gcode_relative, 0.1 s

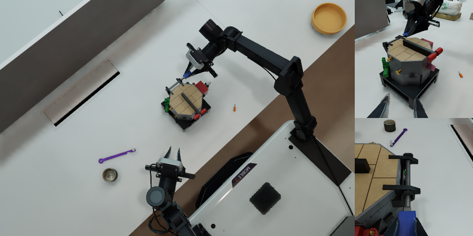R 486 -98 161, 8 87 -48, 100 -8 3, 18. L 294 156 225, 57 -79 -21, -81 -58 -1, 28. Camera 204 200 1200, 17 -13 -98, -69 -73 -2

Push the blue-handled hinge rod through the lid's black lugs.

T1 G91 G1 X1.2 Y-0.2 Z0.1 A0.0 B-0.1 C0.1 S4.0
T2 G91 G1 X0.0 Y0.0 Z0.0 A0.0 B0.0 C0.0 S28.2
